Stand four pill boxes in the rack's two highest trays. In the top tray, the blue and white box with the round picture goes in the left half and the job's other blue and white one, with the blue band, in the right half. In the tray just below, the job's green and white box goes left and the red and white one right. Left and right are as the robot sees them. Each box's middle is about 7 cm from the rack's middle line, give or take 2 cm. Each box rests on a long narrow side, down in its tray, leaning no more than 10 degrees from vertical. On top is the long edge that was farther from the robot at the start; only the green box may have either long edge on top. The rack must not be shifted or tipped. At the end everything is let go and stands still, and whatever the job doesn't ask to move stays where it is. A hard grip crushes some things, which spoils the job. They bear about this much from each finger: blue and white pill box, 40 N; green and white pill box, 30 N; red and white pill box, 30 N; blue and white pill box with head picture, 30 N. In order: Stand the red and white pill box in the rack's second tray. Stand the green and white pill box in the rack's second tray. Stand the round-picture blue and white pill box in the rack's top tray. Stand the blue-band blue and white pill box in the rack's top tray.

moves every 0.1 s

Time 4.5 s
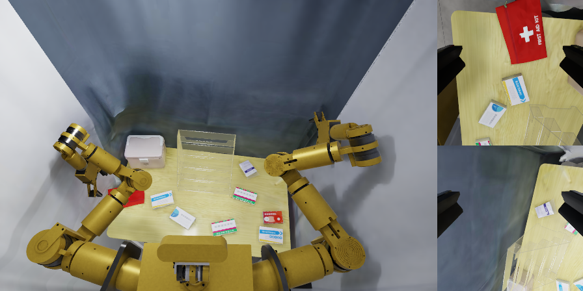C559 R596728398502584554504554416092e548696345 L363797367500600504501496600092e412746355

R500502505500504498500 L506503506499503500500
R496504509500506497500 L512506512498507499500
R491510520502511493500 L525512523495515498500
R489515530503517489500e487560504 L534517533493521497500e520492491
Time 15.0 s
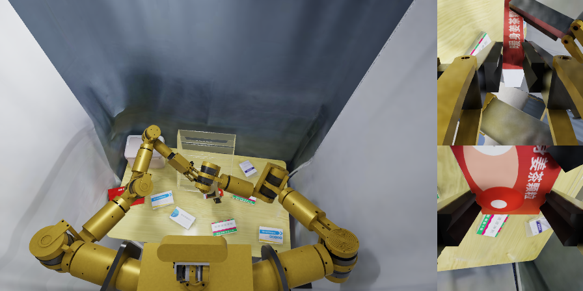C559 R502824372517593532482471594060e550752342 L487815374573552456551415484019e412761349

L500500500500500500495
L500500500500500500495
L500500500500500500495
R500500499500500500532 L500499500500500500505
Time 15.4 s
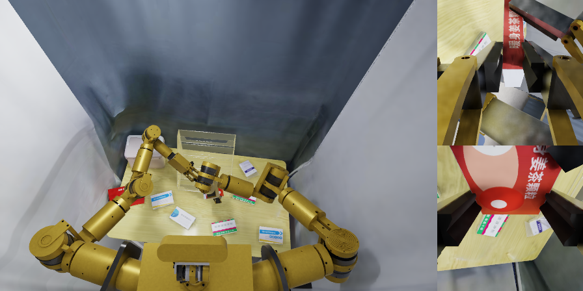C559 R502824372517593532482471594060e550752342 L487815374573552456551415484019e412761349

R499499499500500500532
R502495499500500500523
R506491499500500500506
R511485499 L494496505503501498500
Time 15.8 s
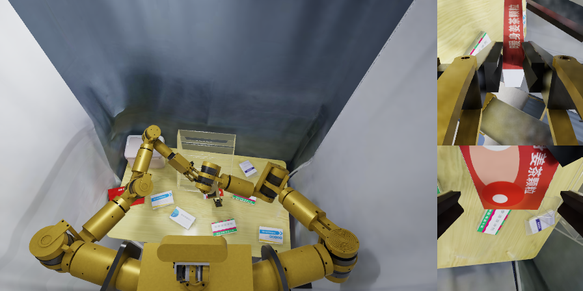C559 R503821371517593532481471594091e550752343 L487814374573552456550415483019e412760349

R515481498 L488492511506502496500
R510493493498500501500 L478481523514505492500
R504507488497500502500 L468472533522507489500
R499527475494500504500 L470464537528509490500
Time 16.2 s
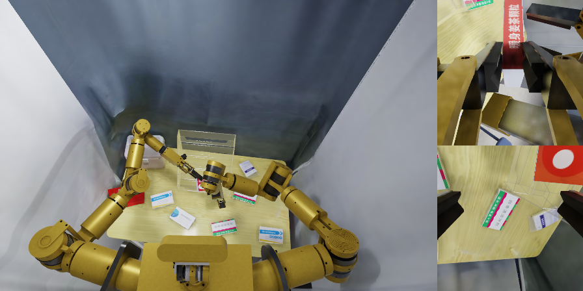C559 R505820367515595529482474595091e554754344 L477806383576553462536417457019e408758353

R495541464491499505500 L476460537532511491500
R496548457488499505500 L488458537534512492500
R497549454488499506500 L497459536534513493500
R500548455487500507500 L509462535534514495500
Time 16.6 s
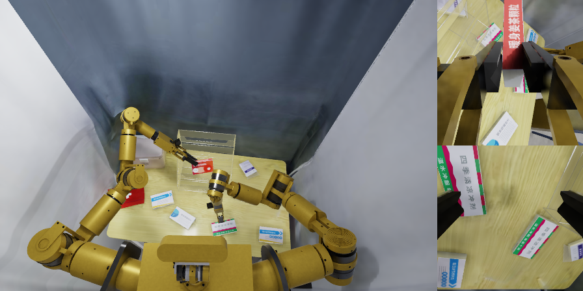C559 R502838350505599514482487597091e560768340 L473789399577559475514447416019e407749357

R503546456487500507500 L517466536535514496500
R505533469490500505500 L529474537534513499500
R505521479493500503500 L539482538533512501500
R502510491497501501500 L539492530528510503500
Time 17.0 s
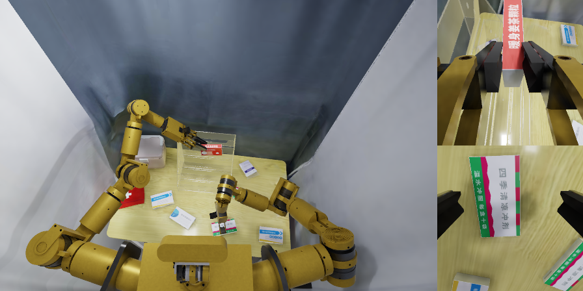C559 R503850338498600502483498598091e568778336 L486780415575566493496494400019e409739358

R501504497 L536500523522507504500
L524507513513504503500
L511511505505502502500
L504510502
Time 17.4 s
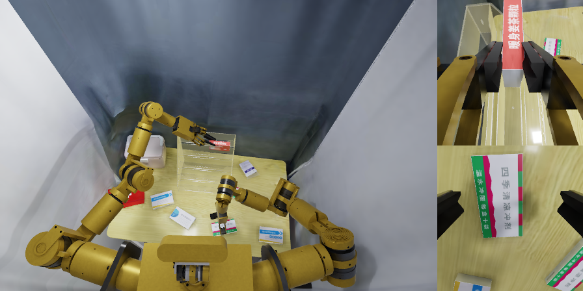C559 R504851338498600501483498599091e568778336 L495783420573569500490511401019e413737356

L501507500
L500503500
hold
hold
